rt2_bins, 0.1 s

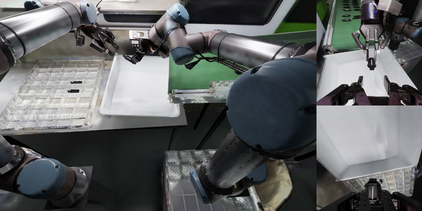R 505 68 277, 22 61 -76, -94 34 0, 21. L 535 160 303, -24 -66 -71, -94 34 0, 50. Camera -112 -1 749, 58 -6 -81, -6 -100 3

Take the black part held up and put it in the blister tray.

0 128 128 128 128 128 128 255 126 121 125 128 128 128 108
